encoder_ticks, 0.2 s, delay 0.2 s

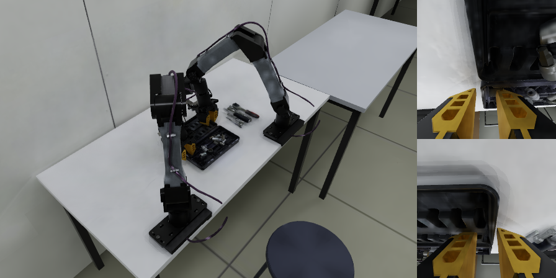R joints 31 119 78 -65 -11 31, 247 -123 19, -33 3 -94, -4 -100 -1, 27. L joints -43 110 67 -59 14 -40, 176 92 24, -32 -3 -95, -2 -100 4, 27. Camera -422 658 854, 48 -56 -67, -75 -66 0
2404,3403,2939,1308,1922,2406,27,1563,3302,2805,1374,2204,1598,27

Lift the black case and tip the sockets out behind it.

2402,3405,2929,1313,1933,2405,0,1563,3304,2799,1365,2200,1596,0
